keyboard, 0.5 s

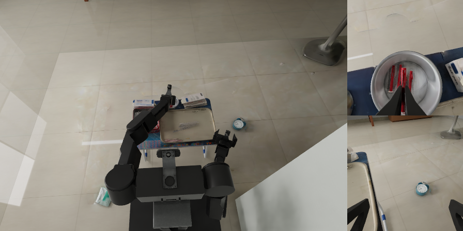R 321 1207 598, 34 30 89, 93 0 -36, 99. L -55 1209 883, 12 79 61, 98 -1 -18, 4. Camera 1294, -2 85 52, 100 2 0

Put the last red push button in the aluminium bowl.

L> d1 f17 w5 i2 e3 x4
